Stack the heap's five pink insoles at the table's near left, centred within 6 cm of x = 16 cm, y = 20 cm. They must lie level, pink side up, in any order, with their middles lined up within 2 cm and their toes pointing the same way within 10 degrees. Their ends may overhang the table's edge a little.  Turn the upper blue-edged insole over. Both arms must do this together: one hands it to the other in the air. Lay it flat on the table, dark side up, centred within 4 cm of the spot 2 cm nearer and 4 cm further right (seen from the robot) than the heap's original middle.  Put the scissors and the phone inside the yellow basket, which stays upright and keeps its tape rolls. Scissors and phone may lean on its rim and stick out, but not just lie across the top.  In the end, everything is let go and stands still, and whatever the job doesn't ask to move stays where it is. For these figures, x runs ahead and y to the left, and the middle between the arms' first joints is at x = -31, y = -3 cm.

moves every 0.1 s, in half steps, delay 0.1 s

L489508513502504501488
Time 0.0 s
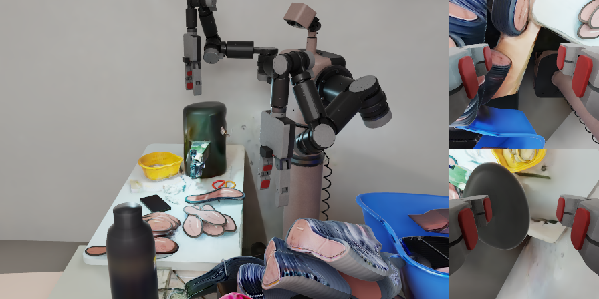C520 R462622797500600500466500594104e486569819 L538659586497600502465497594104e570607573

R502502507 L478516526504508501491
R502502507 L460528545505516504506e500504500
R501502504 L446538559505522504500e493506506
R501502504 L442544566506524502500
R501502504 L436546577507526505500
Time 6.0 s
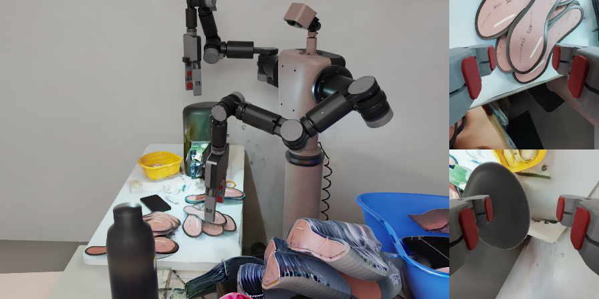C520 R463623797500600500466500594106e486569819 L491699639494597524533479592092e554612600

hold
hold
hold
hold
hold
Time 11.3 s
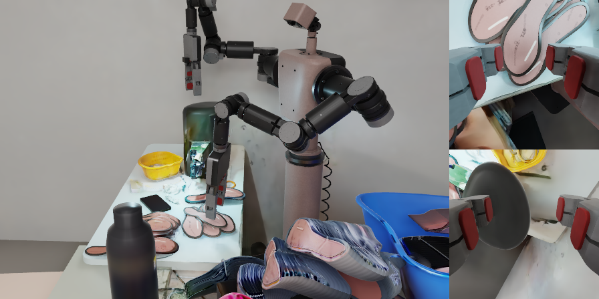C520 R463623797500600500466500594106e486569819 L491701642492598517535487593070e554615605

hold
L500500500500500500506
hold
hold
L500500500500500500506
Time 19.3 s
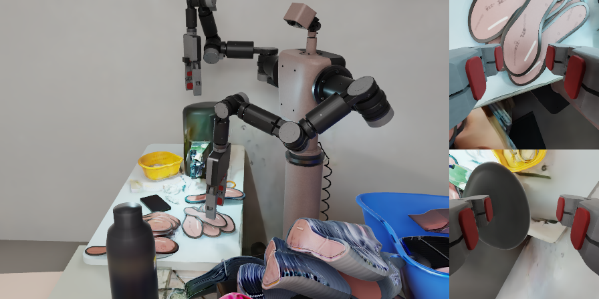C520 R463623797500600500466500594106e486569819 L491701642492598517535487593070e554615605

hold
L500500500500500500506
hold
hold
hold
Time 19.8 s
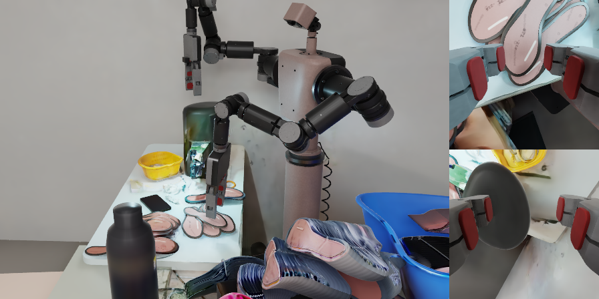C520 R463623797500600500466500594106e486569819 L491701642492598517535487593070e554615605

hold
hold
hold
L500500500500500500505
hold
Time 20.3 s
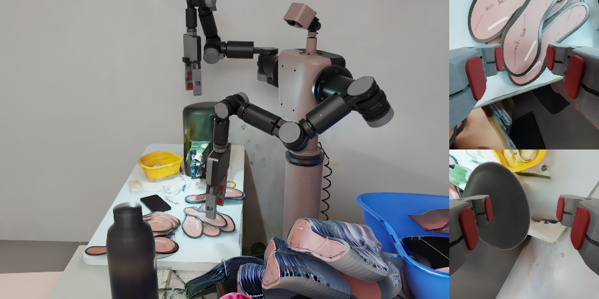C520 R463623797500600500466500594106e486569819 L491701642492598517535487593071e554615605

hold
L500500500500500500505
hold
hold
hold
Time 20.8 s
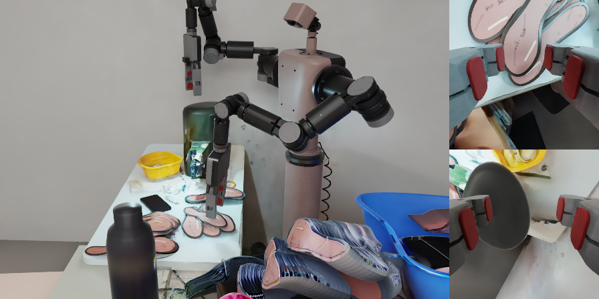C520 R463623797500600500466500594106e486569819 L491701642492598517535487593069e554615605

L500500500500500500505
hold
hold
L500500500500500500506
hold
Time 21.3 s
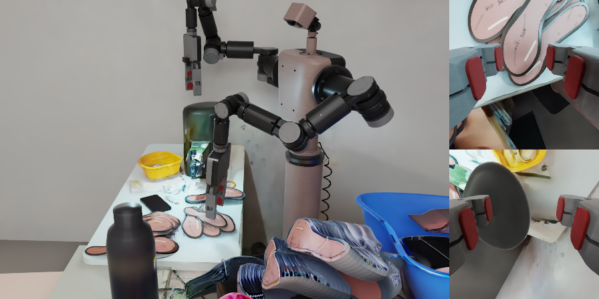C520 R463623797500600500466500594106e486569819 L491701642492598517535487593072e554615605

hold
hold
hold
hold
hold
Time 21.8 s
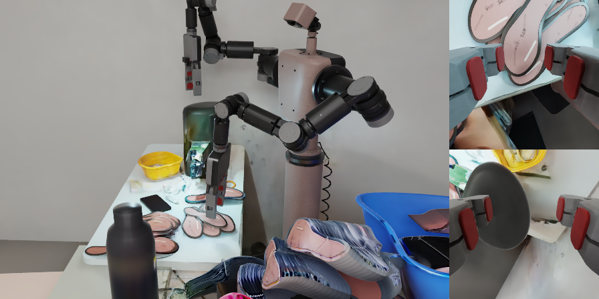C520 R463623797500600500466500594106e486569819 L491701642492598517535487593068e554615605

L500500500500500500505
hold
hold
L500500500500500500506
hold
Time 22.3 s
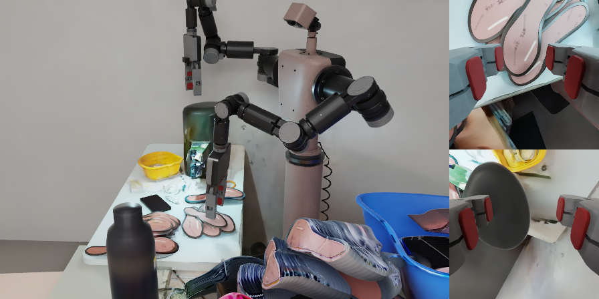C520 R463623797500600500466500594106e486569819 L491701642492598517535487593072e554615605

hold
hold
hold
hold
hold
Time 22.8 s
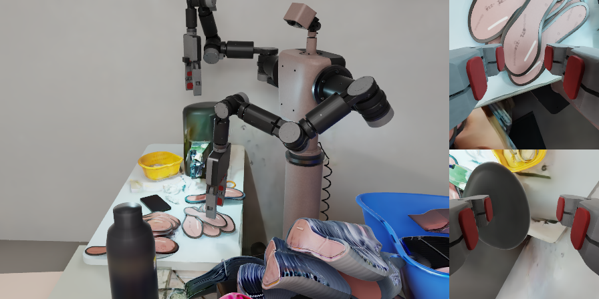C520 R463623797500600500466500594106e486569819 L491701642492598517535487593068e554615605

L500500500500500500505
hold
hold
L500500500500500500506
hold
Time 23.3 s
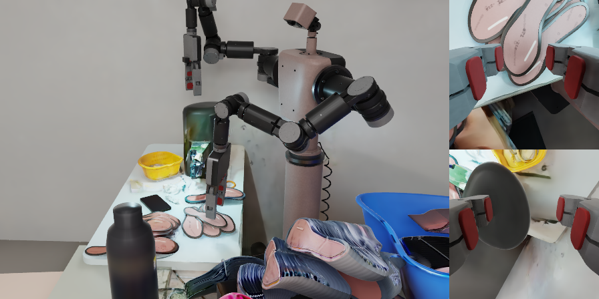C520 R463623797500600500466500594106e486569819 L491701642492598517535487593072e554615605

hold
hold
hold
hold
hold
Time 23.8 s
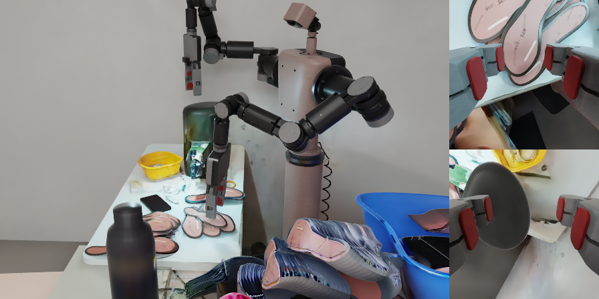C520 R463623797500600500466500594106e486569819 L491701642492598517535487593067e554615605

L500500500500500500506
hold
hold
L500500500500500500507
hold
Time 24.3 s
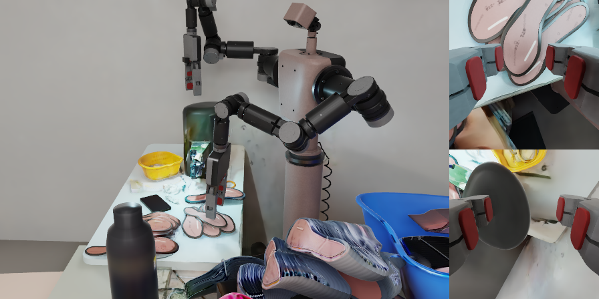C520 R463623797500600500466500594106e486569819 L491701642492598517535487593072e554615605

hold
hold
hold
hold
hold
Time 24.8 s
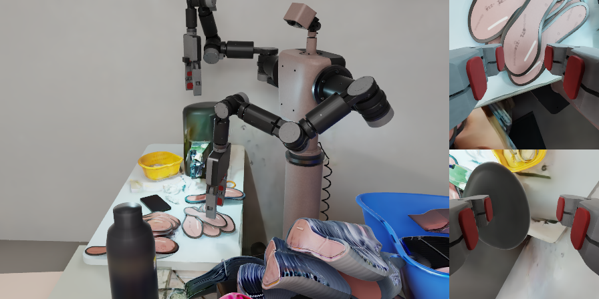C520 R463623797500600500466500594106e486569819 L491701642492598517535487593067e554615605

L500500500500500500505
hold
hold
L500500500500500500506
hold
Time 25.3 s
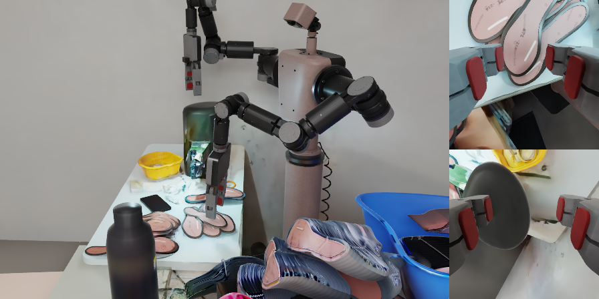C520 R463623797500600500466500594106e486569819 L491701642492598517535487593072e554615605

hold
hold
hold
hold
hold
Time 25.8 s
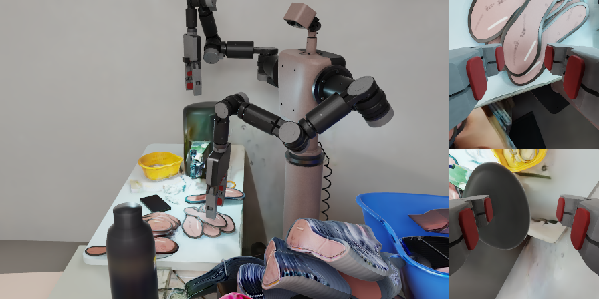C520 R463623797500600500466500594106e486569819 L491701642492598517535487593068e554615605

L500500500500500500505
hold
hold
L500500500500500500505
hold
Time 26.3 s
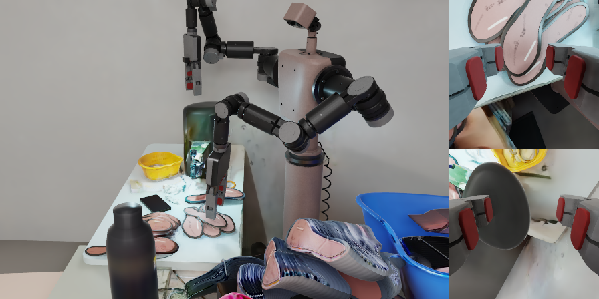C520 R463623797500600500466500594106e486569819 L491701642492598517535487593072e554615605

hold
hold
L500500500500500500505
hold
L505504498503508499529
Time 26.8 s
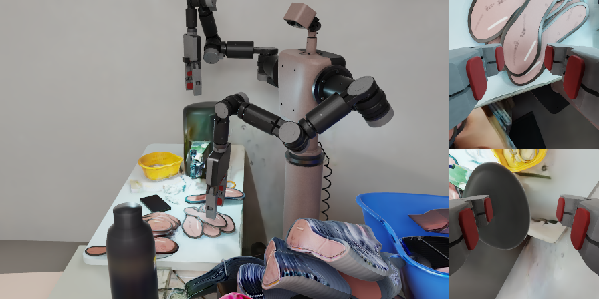C520 R463623797500600500466500594106e486569819 L491701642492598517535487593066e554615605

L512508496504514499535
L514510497505516498509
L515510495505518498500
L512514496504514499500
L507518498503508499500
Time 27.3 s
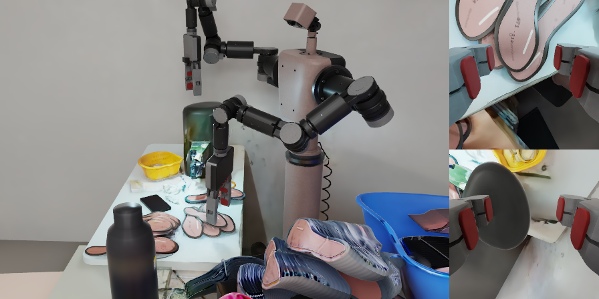C520 R463623797500600500466500594106e486569819 L494704642496597522548482586097e554615603

L504522499
L500520500
L501520503
L502520505
L511512510
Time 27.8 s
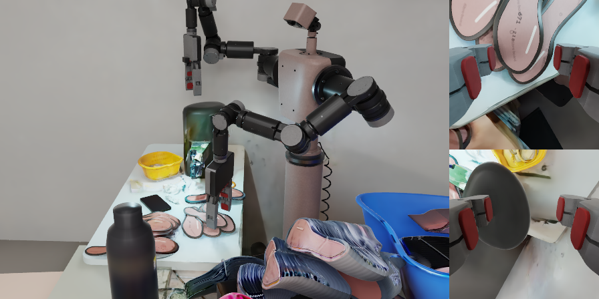C520 R463623797500600500466500594106e486569819 L495709642497597523549482585099e555617603

L519502513
L521500512
L522500510
L521496512
L523496513
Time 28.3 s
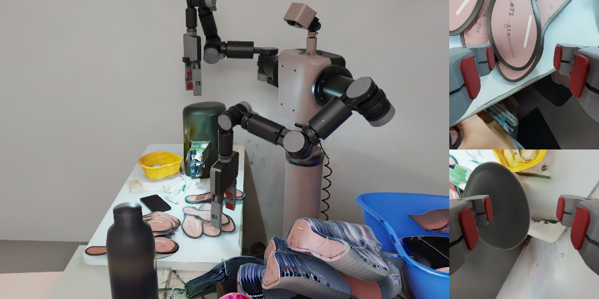C520 R463623797500600500466500594106e486569819 L500709646497597523549481585098e558622602

L521494512
L519490513
L506470507500500500496
L495450496497498501500
L470446495489492507500
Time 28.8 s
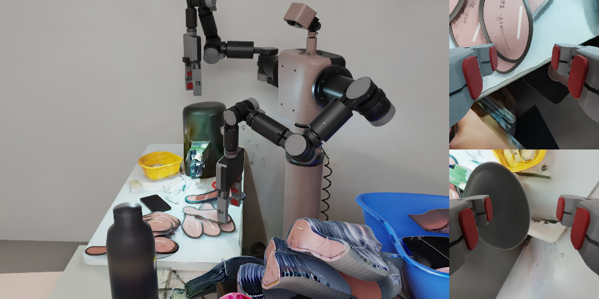C520 R463623797500600500466500594106e486569819 L504705647498597522549482585090e558623602

L452452502483486511505
L460470505486488510500
L471490504490492505500
L486512503495496502500e498508529
L495528502e508526520
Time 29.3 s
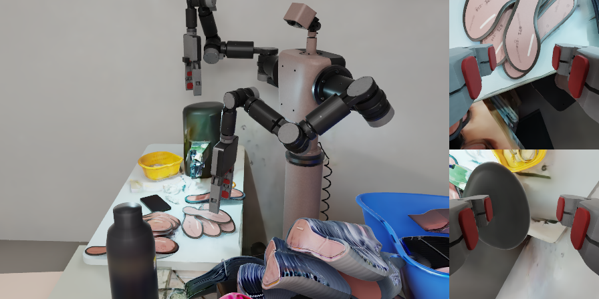C520 R463623797500600500466500594106e486569819 L494697647489599510541495591093e554617608

L502522505
L502506501
hold
hold
hold
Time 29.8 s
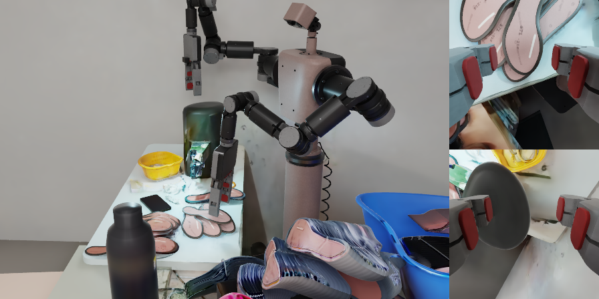C520 R463623797500600500466500594106e486569819 L495700647490599510541495591094e555620609

hold
hold
hold
hold
hold
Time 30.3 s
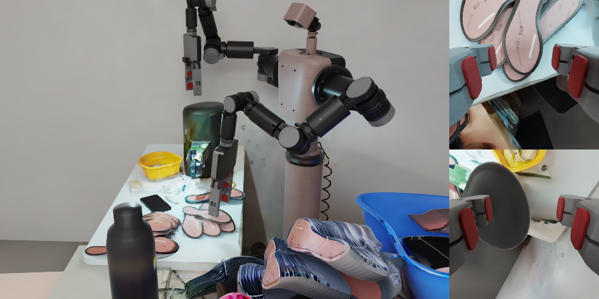C520 R463623797500600500466500594106e486569819 L495700647489599510541495591091e555620609

hold
hold
hold
hold
hold
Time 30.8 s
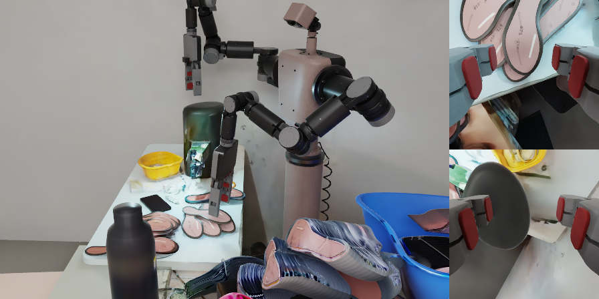C520 R463623797500600500466500594106e486569819 L495700647489599510541495591093e555620609

hold
hold
hold
hold
hold
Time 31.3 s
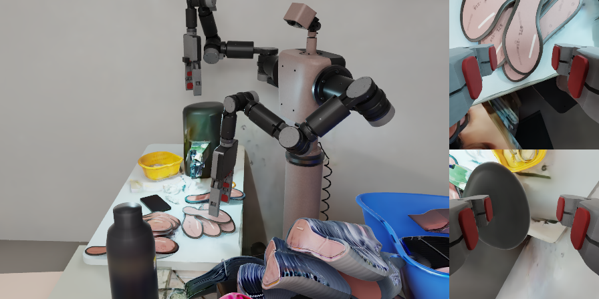C520 R463623797500600500466500594106e486569819 L495700647489599510541495591092e555620609

hold
hold
hold
hold
hold
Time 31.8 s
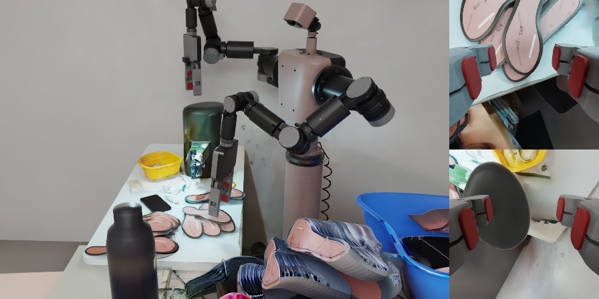C520 R463623797500600500466500594106e486569819 L495700647489599510541495591092e555620609

hold
hold
hold
hold
hold
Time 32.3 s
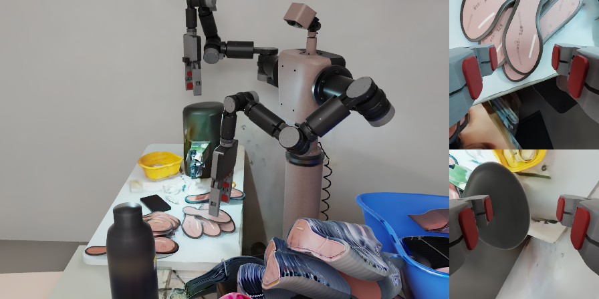C520 R463623797500600500466500594106e486569819 L495700647489599510541495591093e555620609

hold
hold
hold
hold
hold
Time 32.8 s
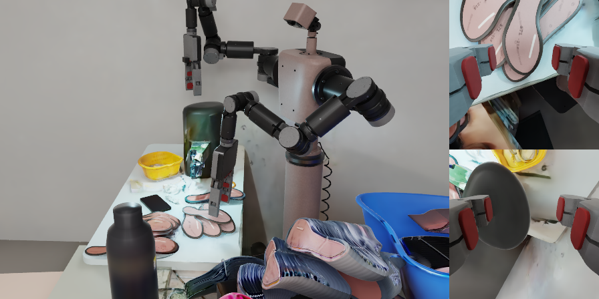C520 R463623797500600500466500594106e486569819 L495700647489599510541495591091e555620609

hold
hold
hold
hold
hold
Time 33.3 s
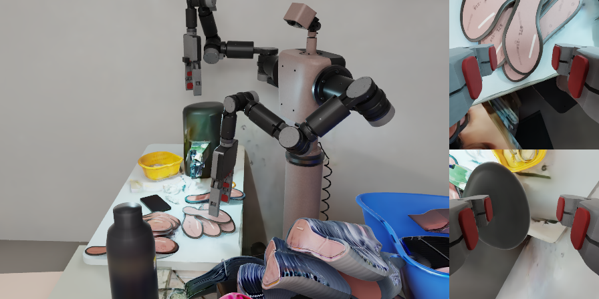C520 R463623797500600500466500594106e486569819 L495700647489599510541495591093e555620609

hold
hold
hold
hold
hold
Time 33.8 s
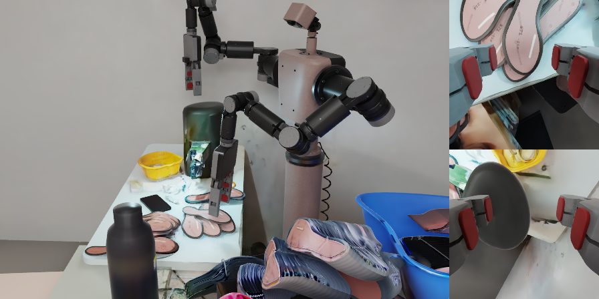C520 R463623797500600500466500594106e486569819 L495700647489599510541495591092e555620609

hold
hold
hold
hold
hold
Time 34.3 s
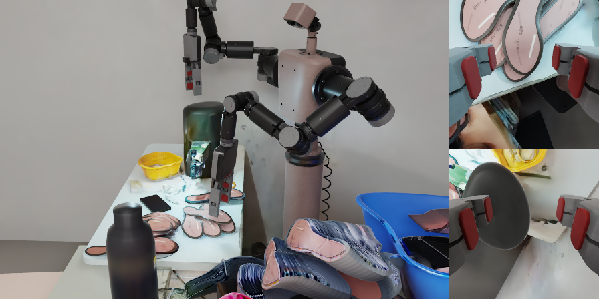C520 R463623797500600500466500594106e486569819 L495700647489599510541495591093e555620609

hold
hold
hold
hold
hold
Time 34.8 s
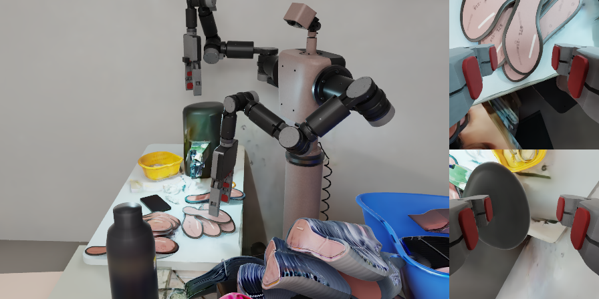C520 R463623797500600500466500594106e486569819 L495700647489599510541495591093e555620609

hold
hold
hold
hold
hold
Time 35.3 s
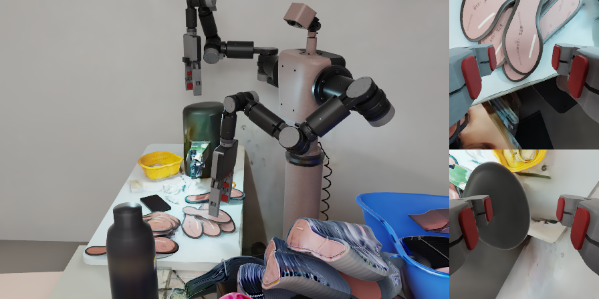C520 R463623797500600500466500594106e486569819 L495700647489599510541495591091e555620609

hold
hold
hold
hold
hold
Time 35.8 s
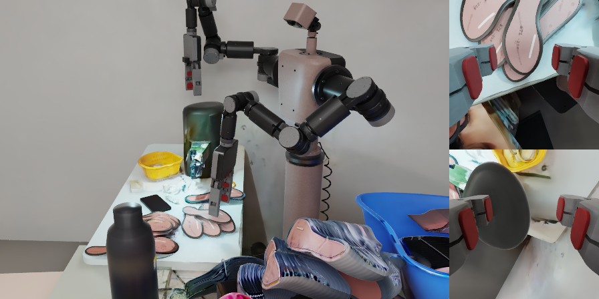C520 R463623797500600500466500594106e486569819 L495700647489599510541495591094e555620609

hold
hold
hold
hold
hold
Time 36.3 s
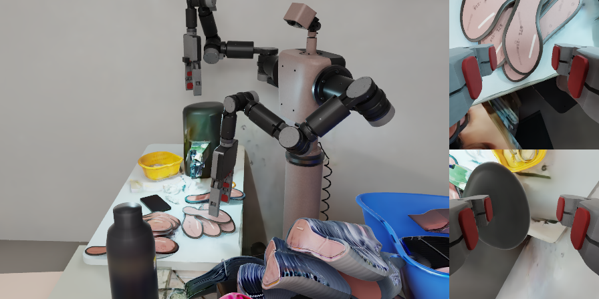C520 R463623797500600500466500594106e486569819 L495700647489599510541495591091e555620610

hold
hold
L494512500498506495506
L489526500495510492508
L492534499494506493500
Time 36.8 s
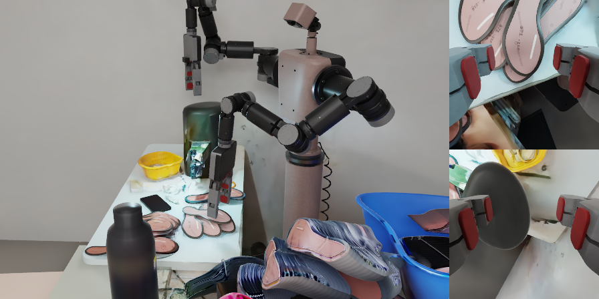C520 R463623797500600500466500594106e486569819 L494702647492599509543495590097e554618611

L496538501498504495500
L497530503
L497522501
L499518502
L502514501
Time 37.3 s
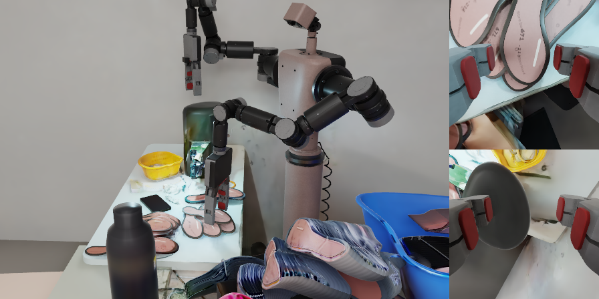C520 R463623797500600500466500594106e486569819 L492710647495600508546495589096e552615616

L502506501500500500475
L500502500500500500476
hold
L500500500500500500508
hold
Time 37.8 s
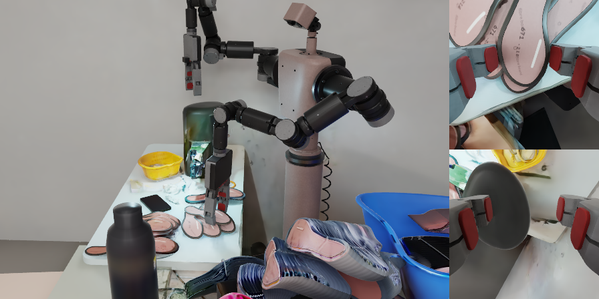C520 R463623797500600500466500594106e486569819 L492711648495600508546495589070e553616616

L500500500500500500510
hold
hold
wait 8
L500478500
L500456500
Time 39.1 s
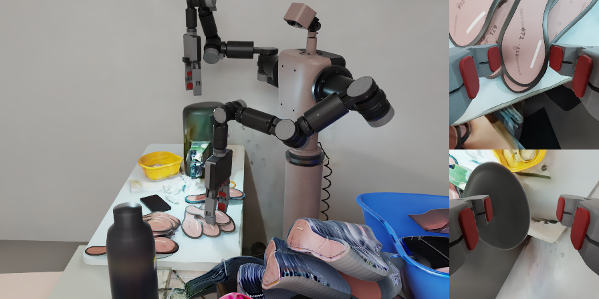C520 R463623797500600500466500594106e486569819 L493710647496600508546495589070e552615616

L497452501
L497458501
L499476502
L500492500
hold
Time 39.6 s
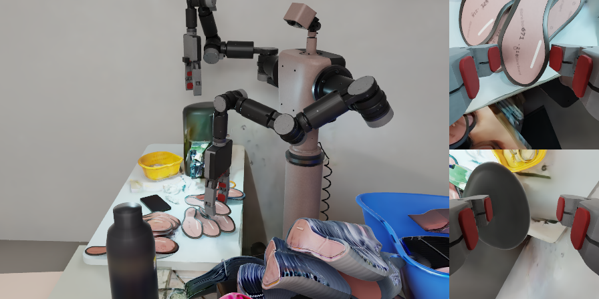C520 R463623797500600500466500594106e486569819 L492701647495600508546496589070e552612614

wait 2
L504496484499494502500
L509492465499490502500
L514486437499484504500
L520480416496478505500
L526492401495474507500
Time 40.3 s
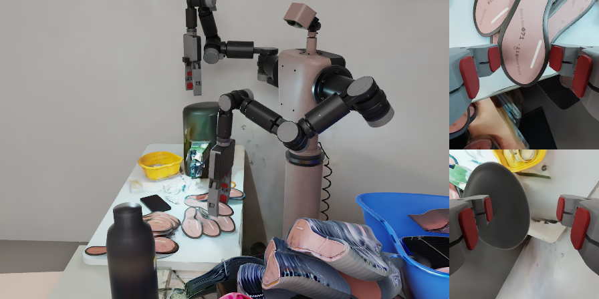C520 R463623797500600500466500594106e486569819 L495698636491599506535498593070e556618606

L528506395497472508500
L529522391497472508500
L527532397495472507500
L525536420497478503500
L520538435499484504500
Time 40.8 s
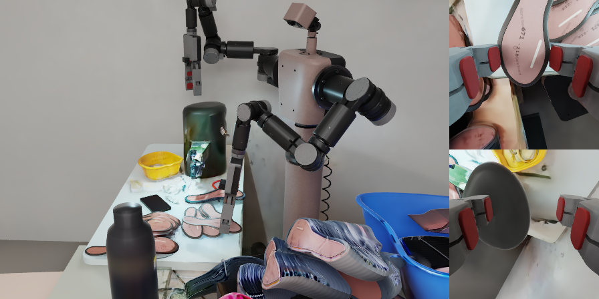C520 R463623797500600500466500594106e486569819 L502703609485599499511503599070e567629591

L512544462499490502500
L508550484
L502538494
L502528501
L502520501
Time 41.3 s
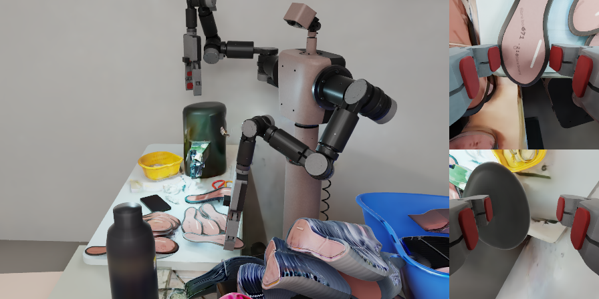C520 R463623797500600500466500594106e486569819 L503713604483599498506503600070e573635588

L501514498
L501508498500500500529
L500502500500500500529
L500500500500500500508
hold
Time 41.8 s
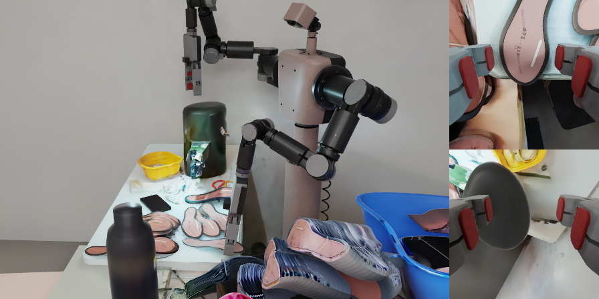C520 R463623797500600500466500594106e486569819 L504715604483599498506503600093e574636588

hold
hold
hold
hold
hold
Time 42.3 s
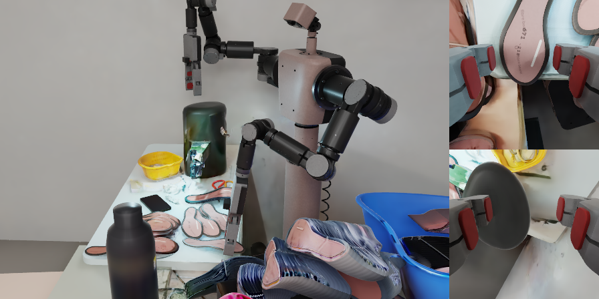C520 R463623797500600500466500594106e486569819 L504715604483599498506503600095e574636588

hold
hold
hold
hold
hold
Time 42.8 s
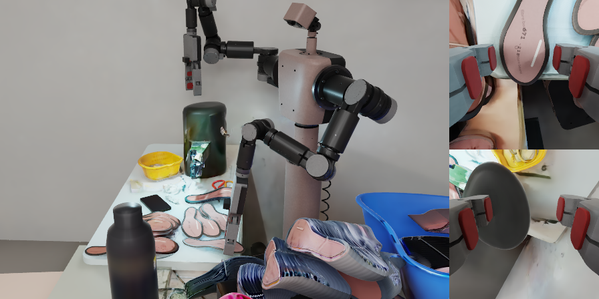C520 R463623797500600500466500594106e486569819 L504715604483599498506503600095e574635588

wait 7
L504480501
L506460500
L499446508501502503514
L492438516503504503514
L467452537506512507500
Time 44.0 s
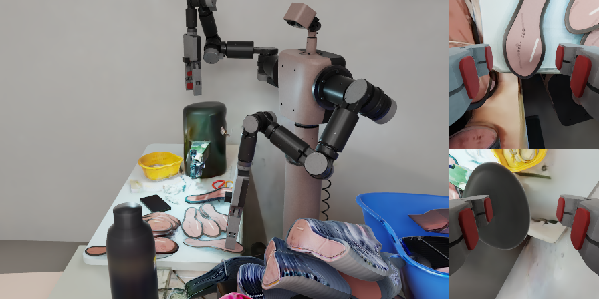C520 R463623797500600500466500594106e486569819 L505705605483599499508502600106e571633588

L443470556510520512500
L433474567512524513500
L430476570514524514500
L424474574514524514500
L427476571514524514500
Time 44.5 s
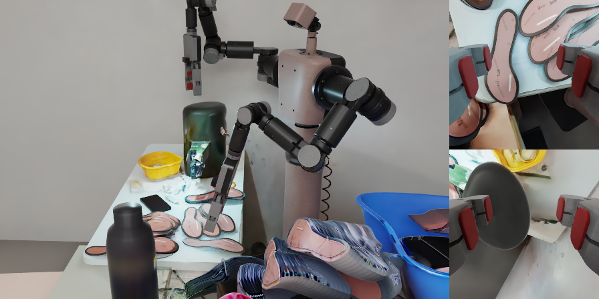C520 R463623797500600500466500594106e486569819 L486698623473595516530493595106e566627591

L426474573514524514500
L429476572514524514500
L430478568514524514500
L437478562511522510500
L454490545508514507500
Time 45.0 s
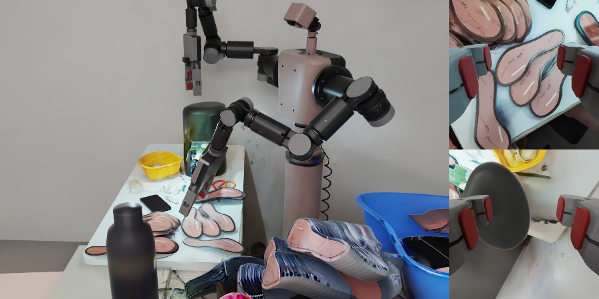C520 R463623797500600500466500594106e486569819 L467692642467588535553486584106e559620596

L468504529507508505500
L483518517503506503500
L497530503
L501518498
L503506499
